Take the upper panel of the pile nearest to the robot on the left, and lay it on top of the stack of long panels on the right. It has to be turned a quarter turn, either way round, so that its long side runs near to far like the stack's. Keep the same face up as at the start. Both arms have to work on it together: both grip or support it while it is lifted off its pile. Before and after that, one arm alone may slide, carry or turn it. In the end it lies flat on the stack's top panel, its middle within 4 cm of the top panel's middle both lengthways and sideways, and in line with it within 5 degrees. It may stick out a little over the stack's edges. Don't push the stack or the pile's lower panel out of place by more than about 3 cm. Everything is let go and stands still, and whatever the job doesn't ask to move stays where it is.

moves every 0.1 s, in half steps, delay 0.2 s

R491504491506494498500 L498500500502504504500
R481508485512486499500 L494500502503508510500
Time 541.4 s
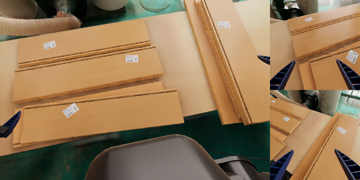C569 R607608331448562558575501566102e623587232 L382638287516556581598496483102e396633180

R462516467524474498488 L488500503507514519490e495478484
R447524454534466496488e498546442 L486498503508518525490e493474481
R434532443540462497483e491558431 L482508499508520529486
R432546437540462495488 L482506503512524533490
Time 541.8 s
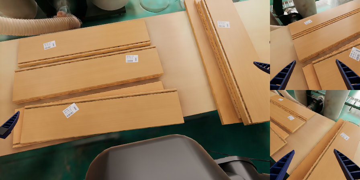C569 R599610325438553559562486577091e623595226 L380638287517555582596511473095e395631180

R425548434544462497484 L483506507514524533488
R420544436544462499490 L485508507514524533491e498496498
R418548436544466499487e462570443 L486510505512524533488e498494496
R416550438546470499491e456560441 L484516503510524533491
